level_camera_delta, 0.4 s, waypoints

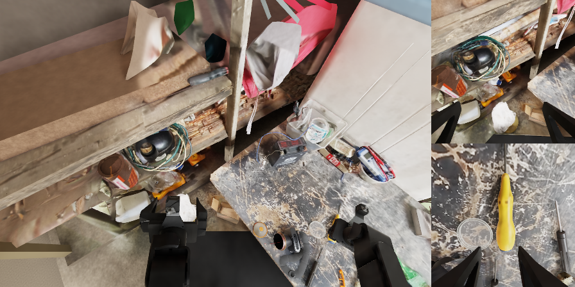R 414 729 51, 6 99 13, 85 1 -53, 44. L -102 500 111, -9 50 86, 99 14 2, 99. Base. Camera 790, 0 87 49, 100 1 0

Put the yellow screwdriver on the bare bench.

R500510500500500500501 L500500500500500500499
